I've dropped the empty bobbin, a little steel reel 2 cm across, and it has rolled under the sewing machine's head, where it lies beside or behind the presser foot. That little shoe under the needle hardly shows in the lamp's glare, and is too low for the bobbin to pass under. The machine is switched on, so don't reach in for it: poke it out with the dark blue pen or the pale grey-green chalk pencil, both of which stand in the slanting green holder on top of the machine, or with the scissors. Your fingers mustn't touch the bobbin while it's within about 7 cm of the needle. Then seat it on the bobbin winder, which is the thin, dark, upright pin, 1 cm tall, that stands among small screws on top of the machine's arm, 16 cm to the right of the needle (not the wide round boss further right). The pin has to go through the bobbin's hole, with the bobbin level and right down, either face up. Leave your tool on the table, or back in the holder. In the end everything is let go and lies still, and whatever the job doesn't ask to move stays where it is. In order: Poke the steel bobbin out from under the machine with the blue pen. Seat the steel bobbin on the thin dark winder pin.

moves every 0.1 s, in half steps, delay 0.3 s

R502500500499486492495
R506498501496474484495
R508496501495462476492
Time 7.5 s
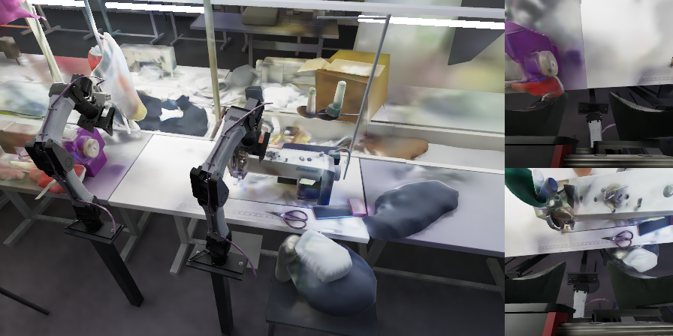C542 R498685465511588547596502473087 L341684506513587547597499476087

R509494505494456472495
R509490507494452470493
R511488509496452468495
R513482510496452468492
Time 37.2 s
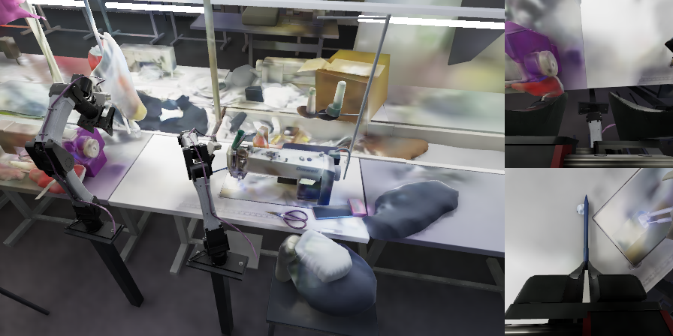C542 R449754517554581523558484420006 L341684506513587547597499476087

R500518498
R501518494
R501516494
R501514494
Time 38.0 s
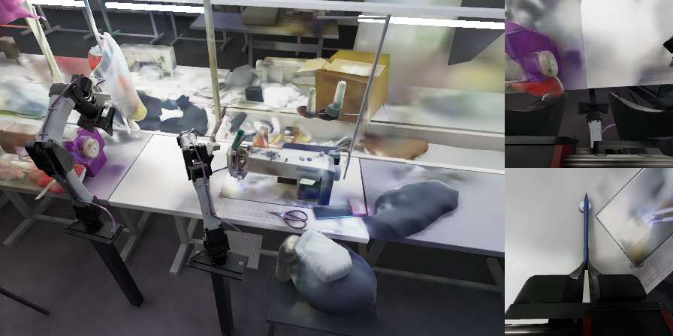C542 R448755517554581523558483421006 L341684506513587547597499476087

R500502498
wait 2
R498496496
R498490496500500500495
R484488488
R472486483504500501495
R457488475511500505495
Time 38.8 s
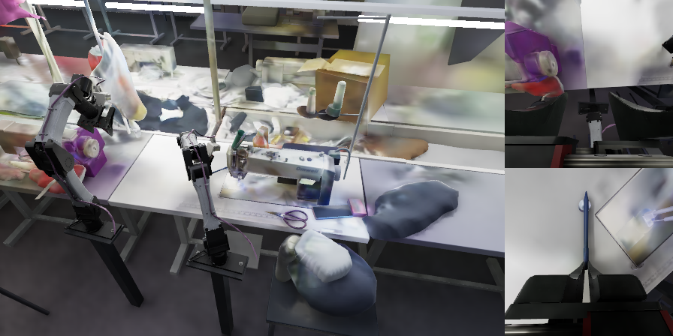C542 R448756517554582521559482421006 L341684506513587547597499476087

R454490470513502506495
R467480478515504508495
R469480482516504512495
R472484483518504512495
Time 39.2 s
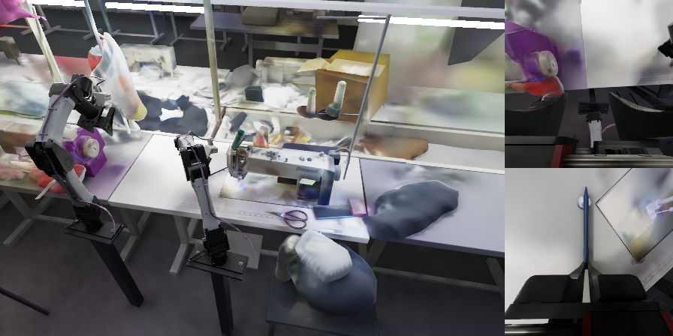C542 R443758513554581522560481422006 L341684506513587547597499476087

R469486482516504512495
R467488480513504510495
R469490482513502510495
R474492483511502511495
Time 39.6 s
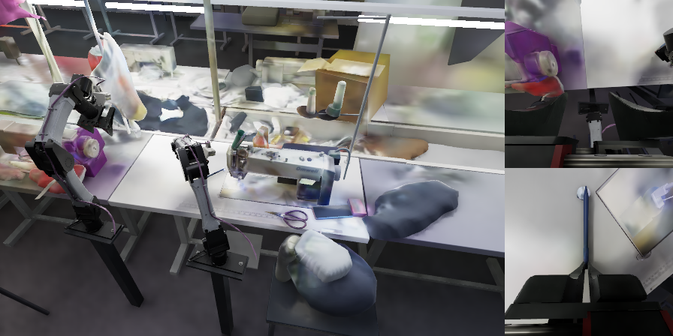C542 R440758511551582526560488420006 L341684506513587547597499476087

R478492483509502509495
R476494483507502509495
R476498483507502511495
R478498483507502509495
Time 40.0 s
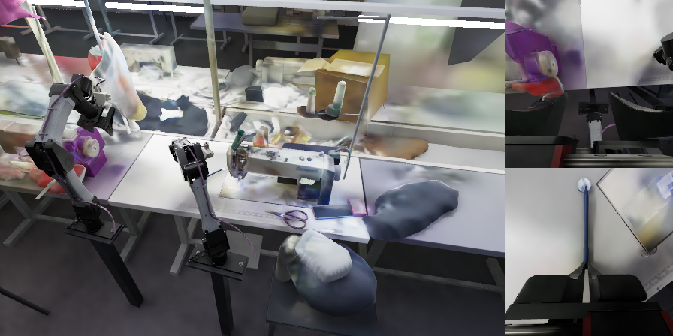C542 R438758510549582530559494420006 L341684506513587547597499476087

R478498483505500509495
R478498483503500508516
R480498484501500508516
R480498486501500508512
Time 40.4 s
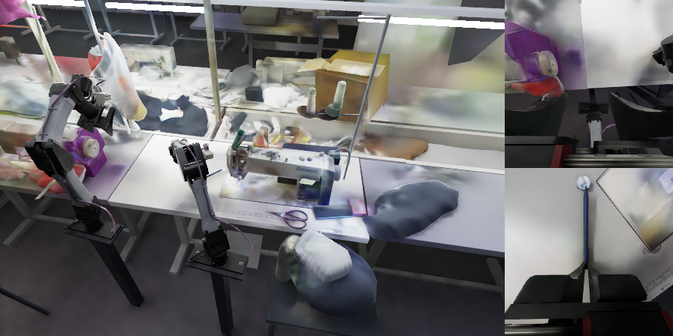C542 R438758509548581532558497419006 L341684506513587547597499476087

R483498490503500508500
R485498490503500508500
R485498490501500506500
R487498492
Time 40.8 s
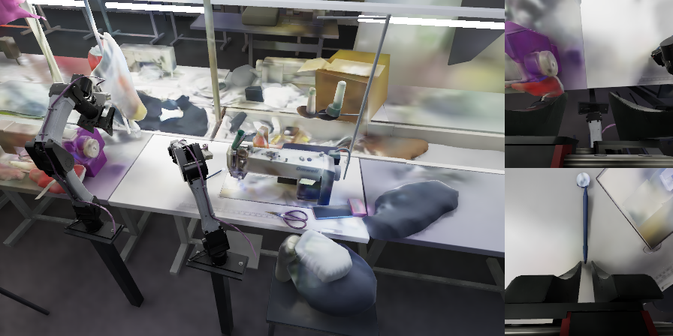C542 R437758508548581533559498419020 L341684506513587547597499476087

R493498495
R499498496
R504498498
R502498498
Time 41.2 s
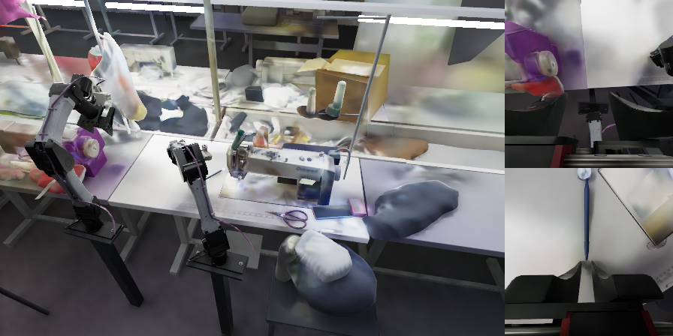C542 R435758508546583533559500419020 L341684506513587547597499476087

R502498498
hold
R520474514502498498515
R538450525503498496515
R564450544511494489511
R583448566520492481500
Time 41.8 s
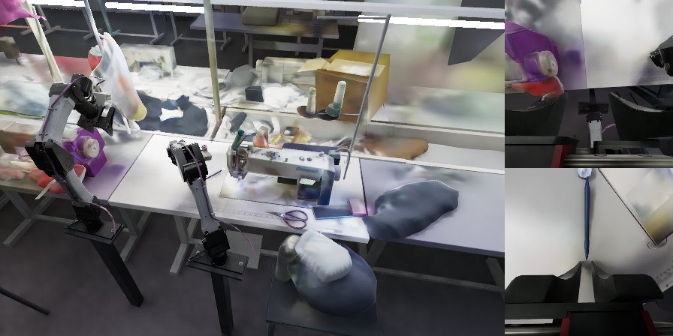C542 R434758507544583533559501419027 L341684506513587547597499476087

R600448574523492477500
R610448571524492469500
R614448570524492467500
R615450564521492463500
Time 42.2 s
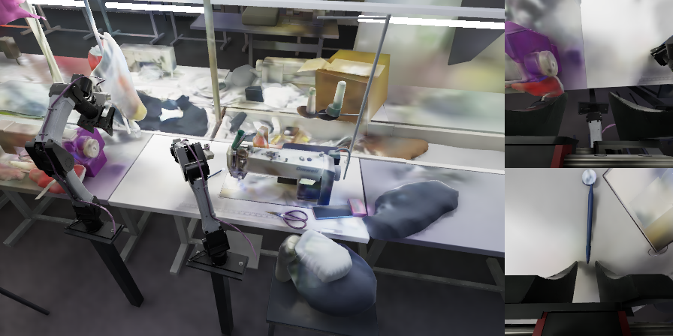C542 R439758512543583536562502422037 L341684506513587547597499476087

R617450560519494463500
R612452554517496463500
R605452545516498466500
R594452538514500468500
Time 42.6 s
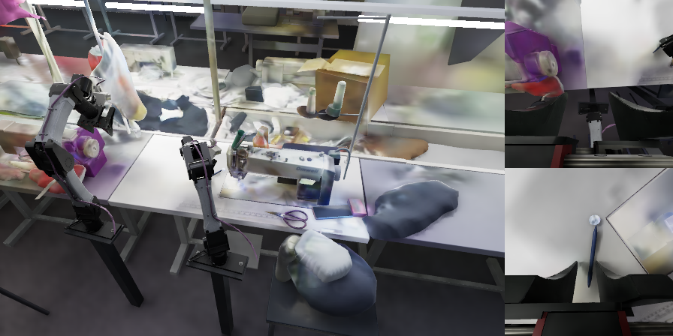C542 R450757522545575548567506426037 L341684506513587547597499476087

R576454527509502473500
R570458523507504477500
R564460528510506481504
R564464530510508481504
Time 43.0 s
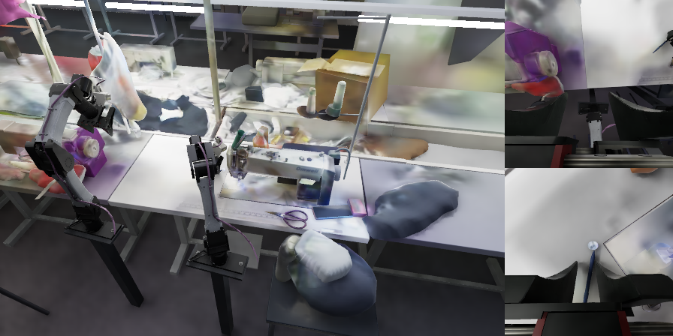C542 R458757526548569553571504430037 L341684506513587547597499476087

R564470526510510483500
R560474527508510483500
R560478525508510483500
R558482525506510483500
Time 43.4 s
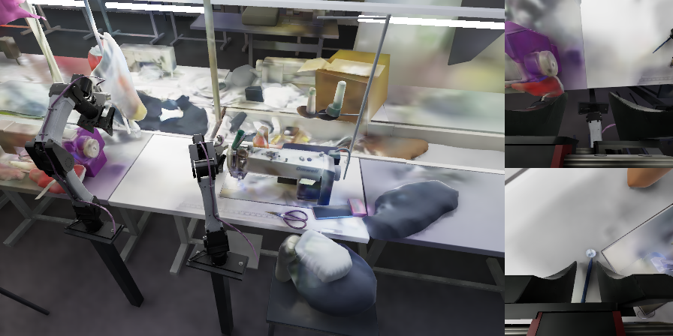C542 R461756529549567555572504431041 L341684506513587547597499476087

R558484525506510485500
R553486521504510485500
R549486520504510485500
R543486519504510485500
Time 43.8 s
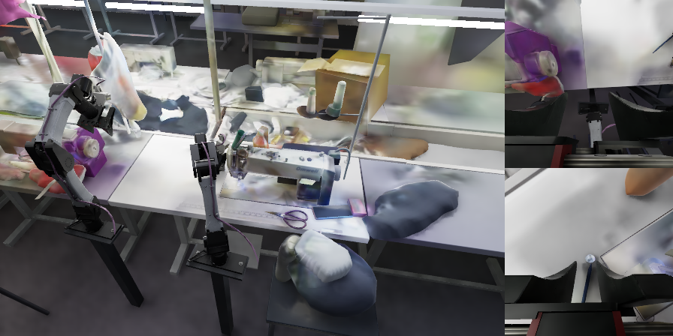C542 R463755530549566556573504431041 L341684506513587547597499476087

R543486519506510487500
R541484519506510487500
R543484519506510487500
R538484515504510487500
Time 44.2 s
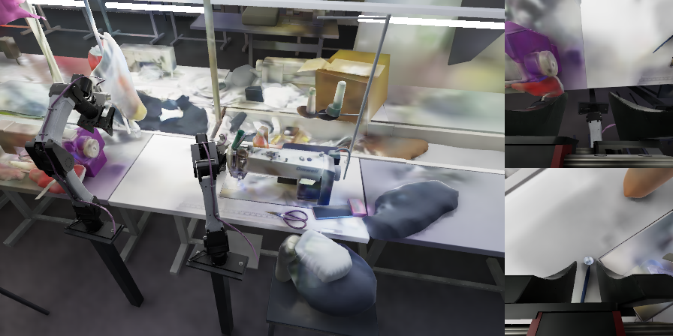C542 R464755530550566556573504431041 L341684506513587547597499476087

R528484513505508489500
R513484510505504493500
R505490505
R502496502
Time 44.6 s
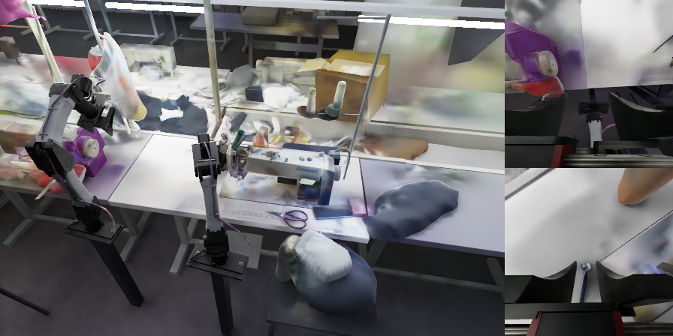C542 R468755532554563555570501429041 L341684506513587547597499476087

hold
hold
hold
R492502497
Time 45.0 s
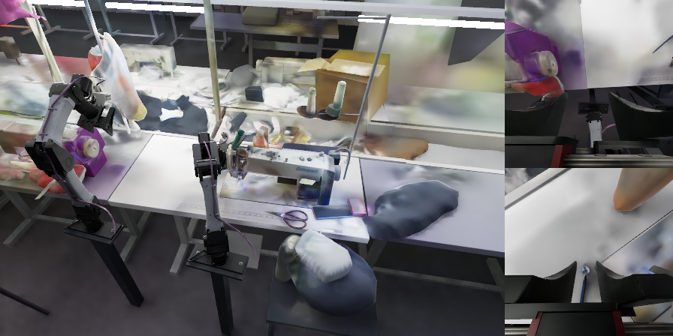C542 R469754533556561556570501428041 L341684506513587547597499476087

R485504492
R485504492
R485508490
R482512488
R478516485
R478522485
R480526482
R483530480
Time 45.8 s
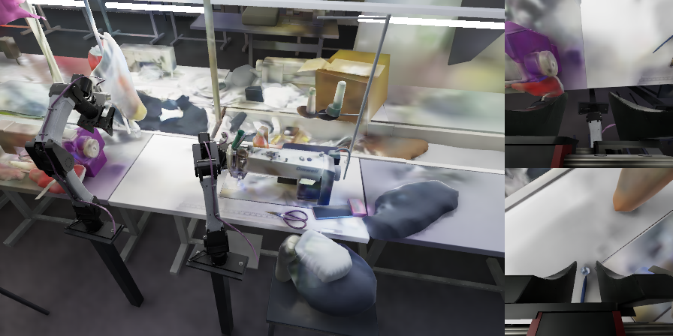C542 R469753533557561556570502428041 L341684506513587547597499476087

R487532477
R487532477494500501460
R487532479494500501460
R487530479494500501481
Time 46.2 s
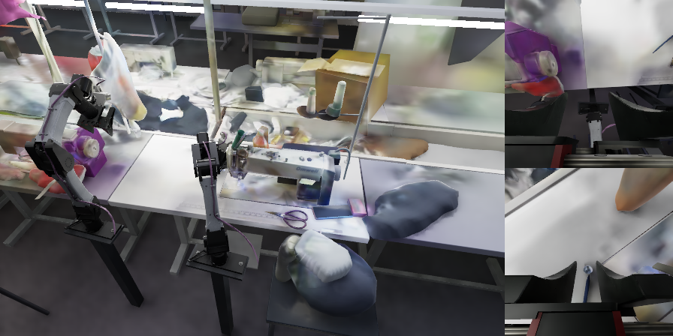C542 R467753533556560557569503428041 L341684506513587547597499476087

R487530479492500501500
R487528479492500501500
R490524481494500501500
R496516486
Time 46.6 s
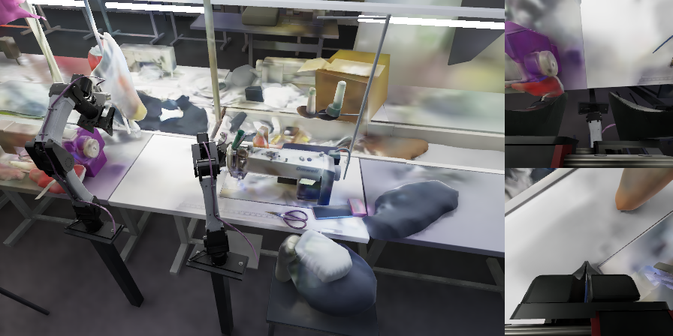C542 R467754533556560557569503428000 L341684506513587547597499476087

R498516486
R496516488494498501500
R497514490494496501500
R497514490494496503500
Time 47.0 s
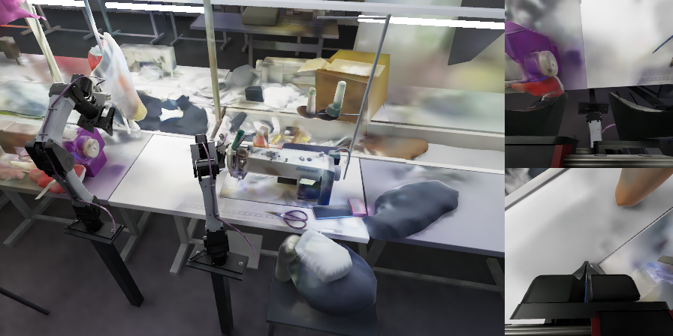C542 R466755532557560556568503427000 L341684506513587547597499476087

R497514490494496503500
R497514490494496503500
R497514492494496503500
R497514492492496503500
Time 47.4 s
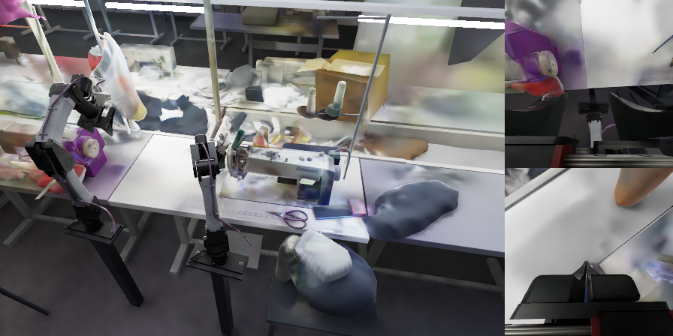C542 R466755532558559556568503427000 L341684506513587547597499476087

R497514492492496503500
R497514492494496503500
R497512494494496503500
R497512494494496501500
R497512494494496501500
R497512494496496502500
R497512494
R499512494494498501500
R497512494494498501500
R498510498
R498510496
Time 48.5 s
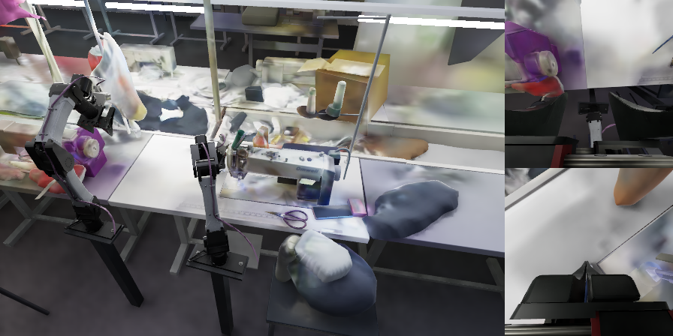C542 R466755532558559556568503427000 L341684506513587547597499476087

R498510498
R498510498
R498510498
R498510498
R498492496496498502514
R498474496496498502506
R491470489496498502517
R485468492502498502512
R484468500506498501509
R483468496508500501518
